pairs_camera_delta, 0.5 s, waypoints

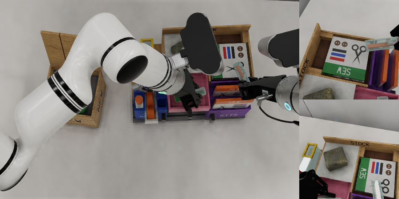R 189 -30 748, -23 -15 96, 95 -25 19, 16. L 92 -15 795, 42 15 90, 25 93 -27, 15. Camera 905, 0 -28 -96

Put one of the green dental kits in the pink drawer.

R: position x=+0 y=+0 z=+0 rotation rx=+0.0 ry=+0.0 rz=+0.0 grip=-16 | L: position x=-1 y=+8 z=+26 rotation rx=-0.1 ry=+0.6 rz=+0.4 grip=+15
